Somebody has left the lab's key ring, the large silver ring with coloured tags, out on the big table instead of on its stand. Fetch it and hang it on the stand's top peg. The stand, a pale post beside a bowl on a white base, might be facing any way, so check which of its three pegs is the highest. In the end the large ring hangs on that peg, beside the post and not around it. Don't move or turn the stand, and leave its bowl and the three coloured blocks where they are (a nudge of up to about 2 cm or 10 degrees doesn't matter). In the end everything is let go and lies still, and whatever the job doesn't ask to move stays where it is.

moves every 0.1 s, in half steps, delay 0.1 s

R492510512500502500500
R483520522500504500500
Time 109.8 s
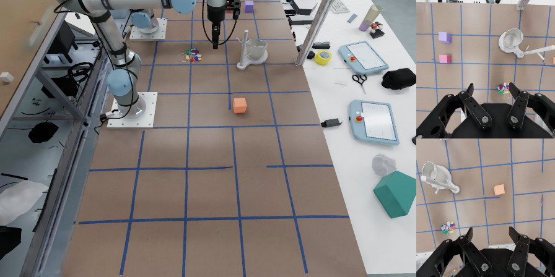C561 R502661466500600499493499400088 L512653594512599498504498400088

R461546551500512500500
R441566576500520500500
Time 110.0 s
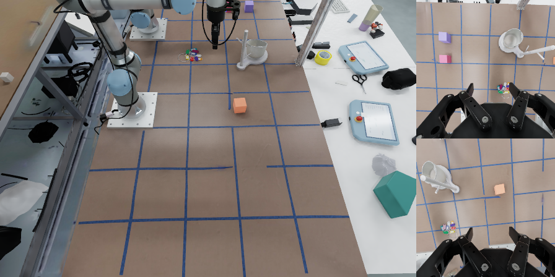C561 R501663467500600499492499400088 L512653594512599498504498400088

R420590603500532500491
R405608624501542498491
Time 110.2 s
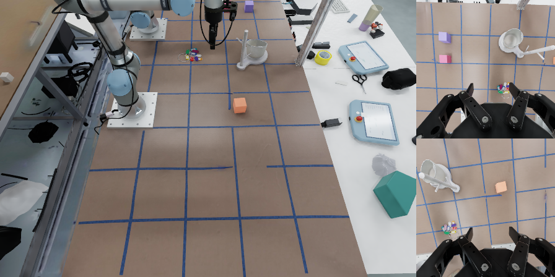C561 R497667472500600499487499401088 L512653594512599498504498400088

R395620637501550498480
R389628644501558498480
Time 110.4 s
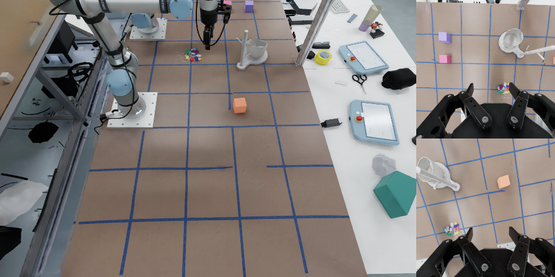C561 R492674480500600499478499402084 L512653594512599498504498400088

R384630646501562498471
R383632648500566500477
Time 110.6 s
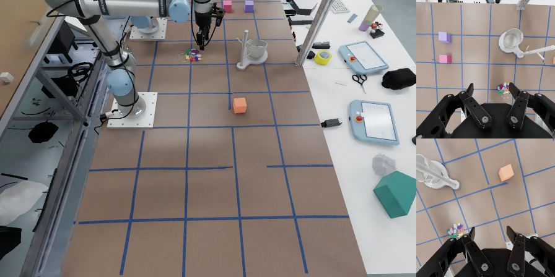C561 R485682489500600499466499406074 L512653594512599498504498400088

R381632648502568501468
R383632648502570501475
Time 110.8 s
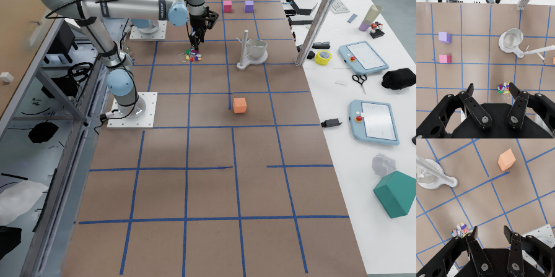C561 R478690498500600499453499412062 L512653594512599498504498400088

R382632646502570501468
R381632648500570500475
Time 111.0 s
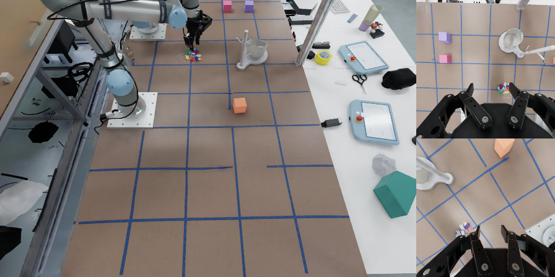C561 R471698507500600500441500419050 L512653594512599498504498400088

R381632648500568500470
R381634648500566500478
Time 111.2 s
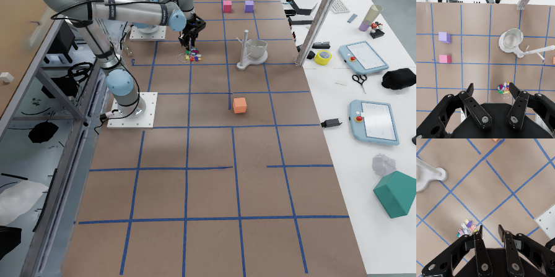C561 R464705516500600500430500429037 L512653594512599498504498400088

R384636646500560500479
R384638644500556500486
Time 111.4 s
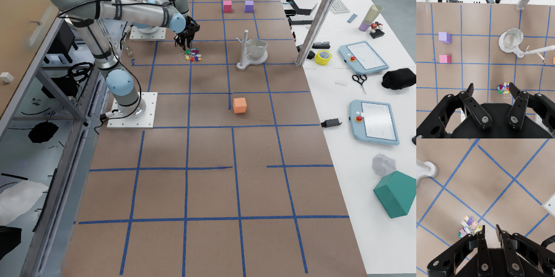C561 R458713525500600500420500439026 L512653594512599498504498400088

R399642624500546500491
R413646605500536500500
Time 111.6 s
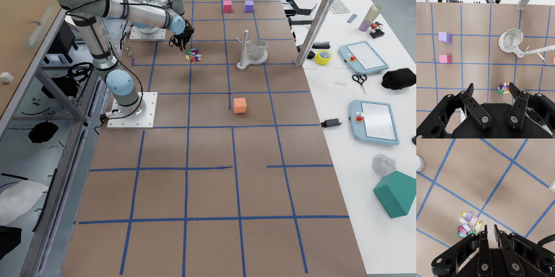C561 R451722534500600500414500449019 L512653594512599498504498400088

R437640575500524500500
R457632550500514500500
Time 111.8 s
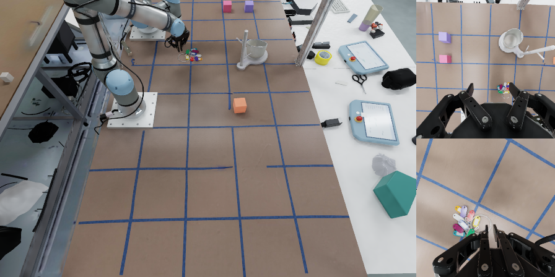C561 R446730540500600500411500455016 L512653594512599498504498400088

R475606528500508500500
R485584514
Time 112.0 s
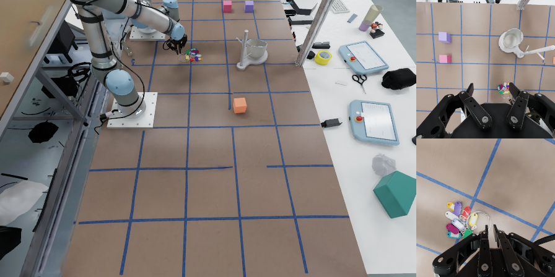C561 R444738542500600500410500457017 L512653594512599498504498400088

R492556506
R495534503
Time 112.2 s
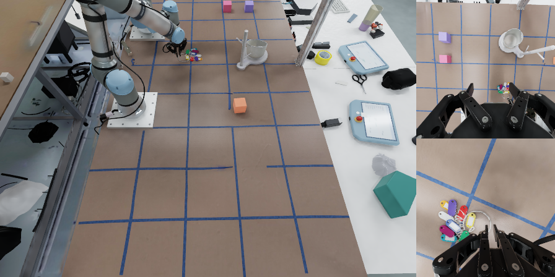C561 R443743543500600500409500458017 L512653594512599498504498400088

R497518501
R497510501
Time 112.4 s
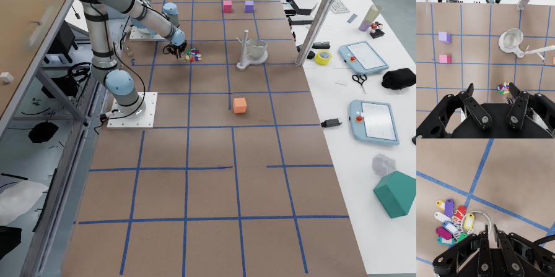C561 R443744543500600500409500458017 L512653594512599498504498400088

R498504499
R498502499
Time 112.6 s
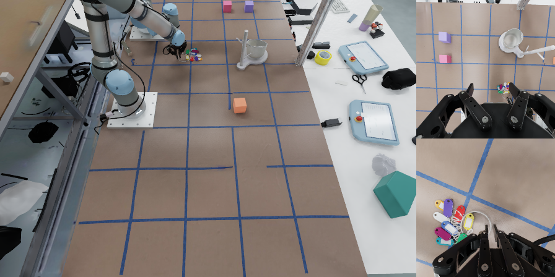C561 R443745543500600500409500458017 L512653594512599498504498400088

hold
hold
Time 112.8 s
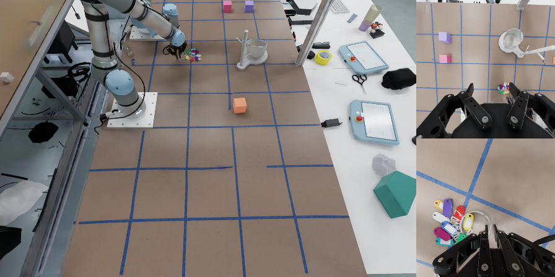C561 R443745543500600500409500458017 L512653594512599498504498400088

hold
R500502500
hold
R502504501
R502506501
R500506500
R500506500
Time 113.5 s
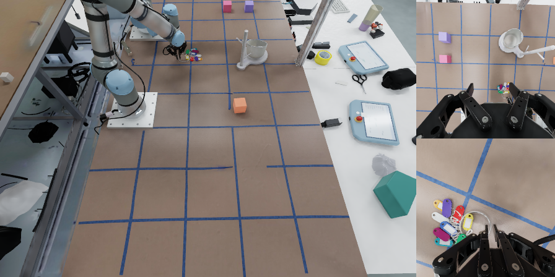C561 R443746543500600500409500458017 L512653594512599498504498400088

R500506500
R500506500
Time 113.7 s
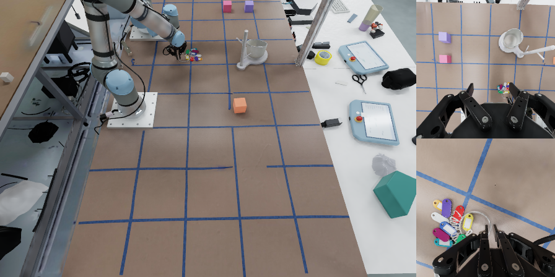C561 R443746543500600500409500458017 L512653594512599498504498400088

R500506500
R500506500
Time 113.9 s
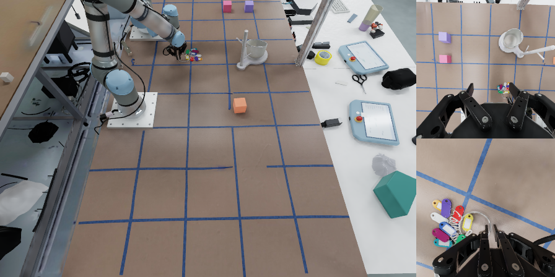C561 R443746543500600500409500458017 L512653594512599498504498400088

R500506500
R502506501
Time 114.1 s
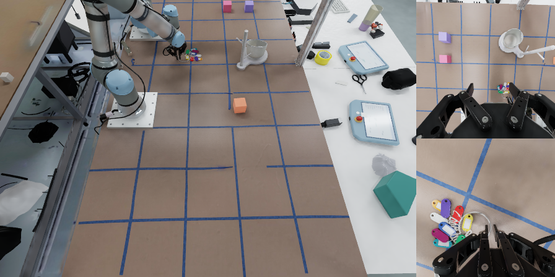C561 R443747543500600500409500458017 L512653594512599498504498400088

R502506501
R502506501
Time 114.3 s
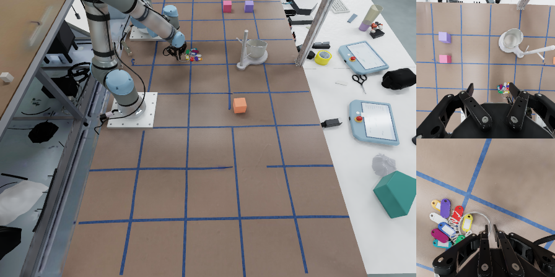C561 R443747543500600500409500458017 L512653594512599498504498400088

R500506500
R500506500
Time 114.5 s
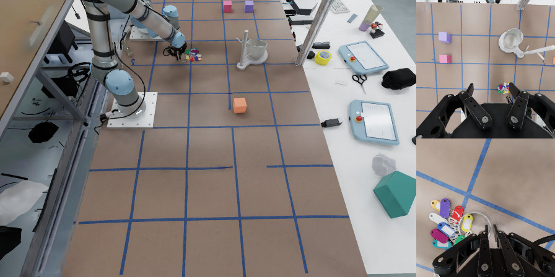C561 R443747543500600500409500458017 L512653594512599498504498400088

R500500500
hold
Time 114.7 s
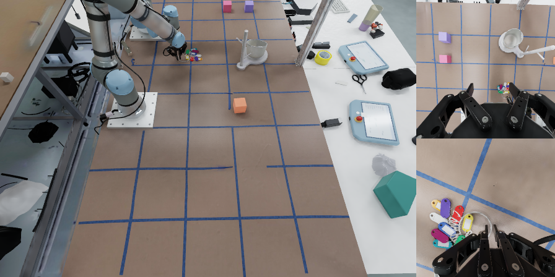C561 R443747544500600500409500458017 L512653594512599498504498400088

R500498500
R500496500
hold
R500498500
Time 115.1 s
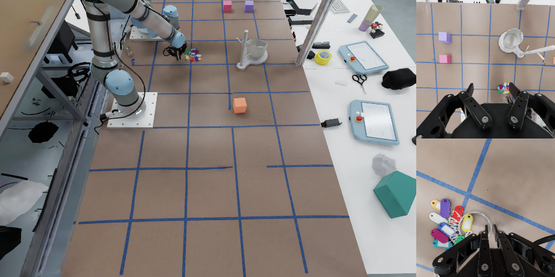C561 R443747543500600500409500458017 L512653594512599498504498400088

R500500500
R501502503500500500484
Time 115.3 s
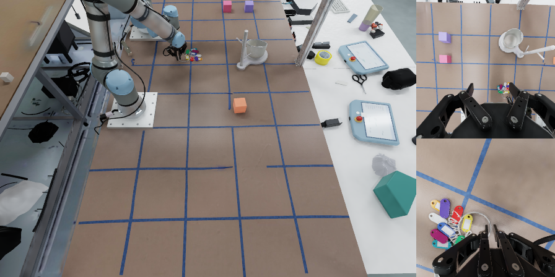C561 R443747543500600500409500458017 L512653594512599498504498400088

R501502503501500498484
R501502503501500498484
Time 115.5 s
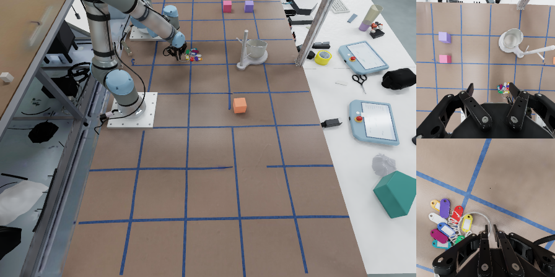C561 R443747543500600500409500458017 L512653594512599498504498400088

hold
R500502500500500500490
